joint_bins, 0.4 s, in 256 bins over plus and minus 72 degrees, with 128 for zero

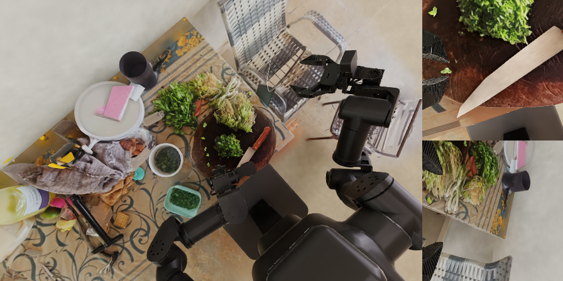R joints 6 -9 -45 -131 26 51 88, 380 -429 276, 75 34 -56, 40 -92 -2, 95. L joints -46 24 -99 -119 -50 80 -87, 254 17 67, 1 -1 -100, -94 35 -1, 22. Camera 351 -11 1027, 5 -4 -100, -66 -75 0

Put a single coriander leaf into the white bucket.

128 128 128 128 128 128 128 255 129 128 128 129 128 128 129 37
